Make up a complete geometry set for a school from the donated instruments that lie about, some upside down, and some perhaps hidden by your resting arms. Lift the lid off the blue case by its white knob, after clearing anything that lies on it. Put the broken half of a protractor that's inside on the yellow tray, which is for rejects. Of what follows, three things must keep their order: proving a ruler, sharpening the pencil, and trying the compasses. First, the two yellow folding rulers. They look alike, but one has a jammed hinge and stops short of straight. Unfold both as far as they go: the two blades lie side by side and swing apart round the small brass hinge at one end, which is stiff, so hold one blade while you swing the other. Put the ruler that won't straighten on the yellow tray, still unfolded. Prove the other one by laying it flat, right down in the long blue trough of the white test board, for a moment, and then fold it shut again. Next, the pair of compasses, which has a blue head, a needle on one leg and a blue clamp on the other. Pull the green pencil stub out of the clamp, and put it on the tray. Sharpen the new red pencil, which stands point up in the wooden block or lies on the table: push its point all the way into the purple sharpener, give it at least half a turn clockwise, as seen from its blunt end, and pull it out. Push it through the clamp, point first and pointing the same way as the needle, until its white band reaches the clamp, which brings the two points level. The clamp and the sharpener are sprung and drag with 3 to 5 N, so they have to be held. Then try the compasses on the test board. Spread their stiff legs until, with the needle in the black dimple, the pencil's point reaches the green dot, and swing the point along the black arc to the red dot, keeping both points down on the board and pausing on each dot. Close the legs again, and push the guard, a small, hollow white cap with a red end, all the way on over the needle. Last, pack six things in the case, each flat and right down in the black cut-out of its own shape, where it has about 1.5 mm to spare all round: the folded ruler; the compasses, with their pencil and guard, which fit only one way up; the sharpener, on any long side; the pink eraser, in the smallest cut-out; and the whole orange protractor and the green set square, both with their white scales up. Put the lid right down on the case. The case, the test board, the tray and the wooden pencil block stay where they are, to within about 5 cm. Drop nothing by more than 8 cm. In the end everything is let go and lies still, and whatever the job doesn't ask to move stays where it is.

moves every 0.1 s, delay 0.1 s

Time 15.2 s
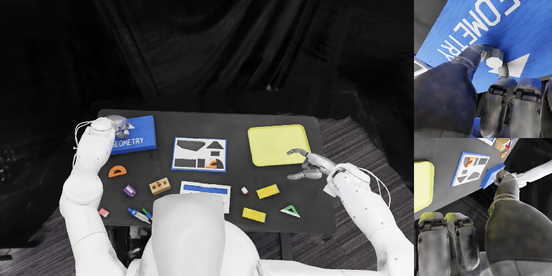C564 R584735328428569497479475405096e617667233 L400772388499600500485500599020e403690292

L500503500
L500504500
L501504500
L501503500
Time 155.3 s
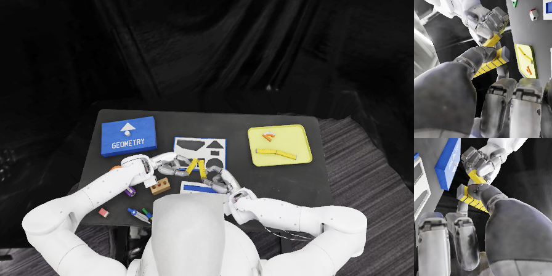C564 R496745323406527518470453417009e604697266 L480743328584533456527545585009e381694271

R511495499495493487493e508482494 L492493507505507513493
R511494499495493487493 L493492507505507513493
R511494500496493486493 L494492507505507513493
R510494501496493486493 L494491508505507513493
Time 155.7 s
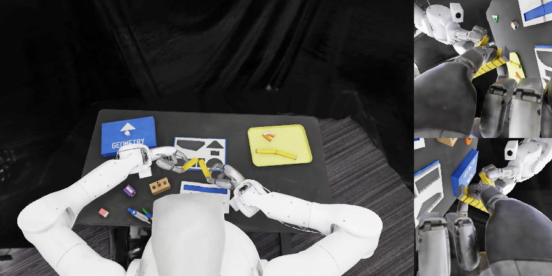C564 R501742323412547505470454416009e607688265 L476740331569552450527545585009e381689273

R510493501495493487493 L495491507505507513493
R510492501495493487493 L496490507506507513494
R509492501495493487493e497477510 L496490507506507513494
R508492502495493487493e494468515 L497490507505507513494
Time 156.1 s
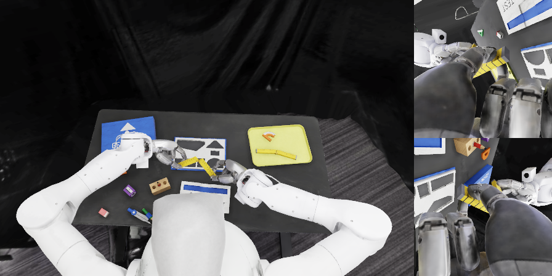C564 R505739323424565492470455416009e607680266 L474737333551569448527544585009e384684278

R508491503495493486493 L498489508505507513494
R507491503495493486493 L498489507505508513494
R506490503495493486493 L499489506505508513494
R506490503495493486493e475449515 L500488506505507513494e514478512
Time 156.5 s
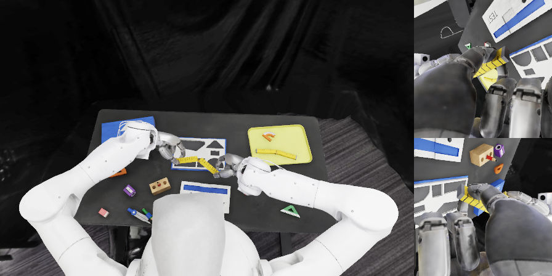C564 R508735325441578480470455416009e602663273 L472733336529581448527545585009e388678283

R506490504496493486493 L501488506505507513494e516475512
R505490504496493486493 L502488506505508513494
R504490504495493486493 L502489505505508513494
R503490505495493486493e464463508 L503488505505507513494
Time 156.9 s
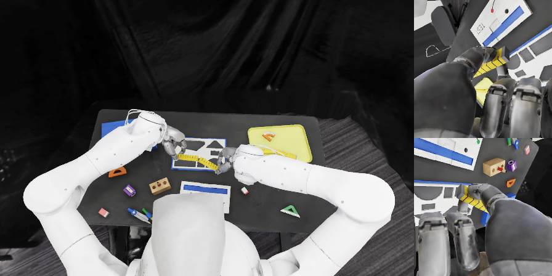C564 R511731326461587469471457415009e590644279 L472728339505588452527545585009e395669288

R503490505495493486493 L504488505505507513494e522471508
R502489504495493486493 L505489504505508513494e525467507
R501490505495493487493e461475504 L505488504505508513494
R501495503497496493493 L503493502503504507494
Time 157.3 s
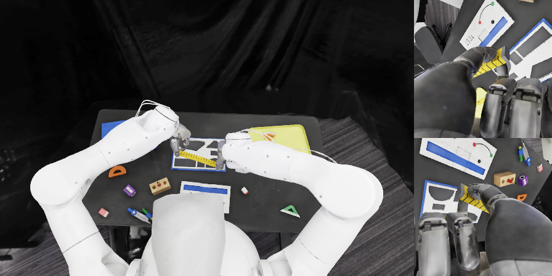C564 R512726328484590460471457415009e576632281 L473724341481589459527545585009e404659292

L502498500e504493500
L502500499e502495499
L502499499
hold
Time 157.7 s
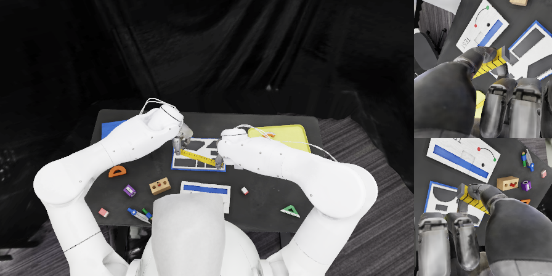C564 R512725329489590458471457415009e571629281 L473723342477589461527544585009e407656292

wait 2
L501500499499501499517
L501500499499501499517
L501500499500500500511
hold
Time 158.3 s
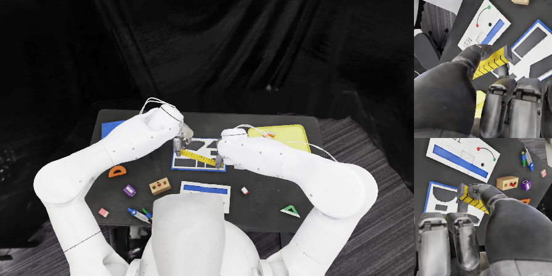C564 R512725329488590458471456415009e571629281 L473723341478589460528545585020e407656292

hold
hold
hold
L501494503
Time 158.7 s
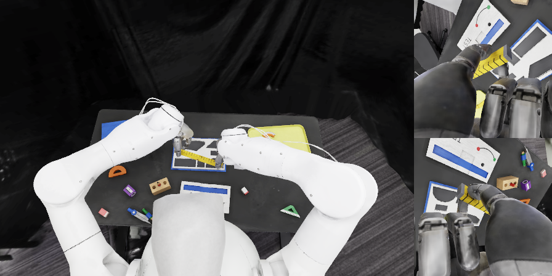C564 R512725329488590458471456415009e570629281 L473723341477589461528544585021e407656292

L502489505
Re485488496 L503488505
Re480484495 L503491504e512479497
L505491503503502497500e506476493
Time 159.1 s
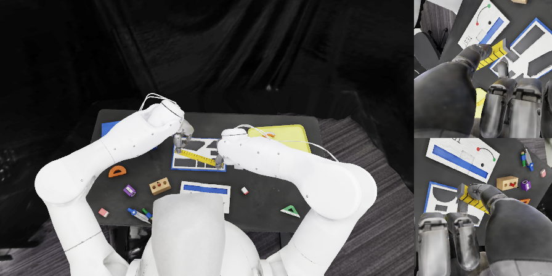C564 R512725329488590458471456415009e568627281 L474719343477589460528545585021e408654292

L508489503507504493500
R498505500496501504493e483493500 L506498499508505492514
R494510501492502509493e481497505 L504504496509505492514
R495508501493501507493 L503505497507503494506e489495492
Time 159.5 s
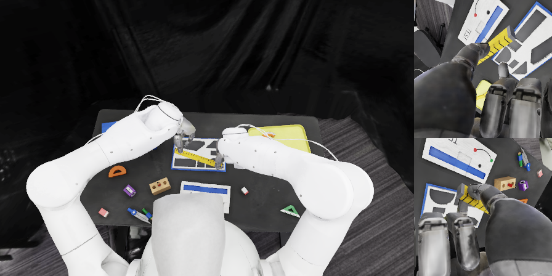C564 R511727329484587454472451417009e565626281 L477717343484594472537533587031e406649290

R495509501492501507493 L502505497506503494500e490496493
R493510501491502510493 L504505495508505492500
R495509501493502509493e494507508 L502505496507504493500
R494508501492501508493e493508509 L502506496506504494500
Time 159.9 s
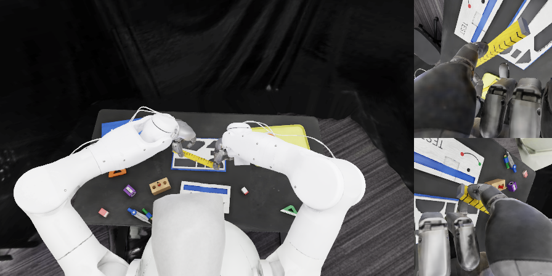C564 R508731329473578444478438425009e565632286 L478719342492598483545518587034e400650286

R493509501491501509493 L504507496507504493500
R494508501493502509493 L503505497506503494500
R494507501494501508493 L502505497506503494500
R494507502493501507493 L503505496506503494500
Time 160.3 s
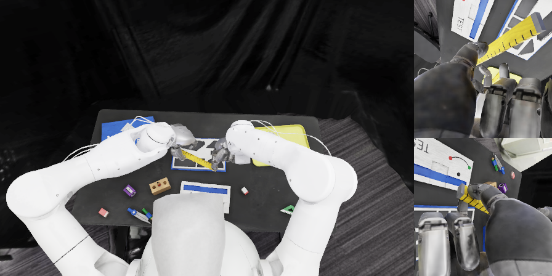C564 R506735329463566435485427434009e565638290 L480722340501600494551505586034e395653284

R495506502493501507493 L502505497505503495500
R495505501495501506493 L501504498505503495500
R495504501496501505493 L502504497504503496500
R494503501496501506493 L502503497504502496500
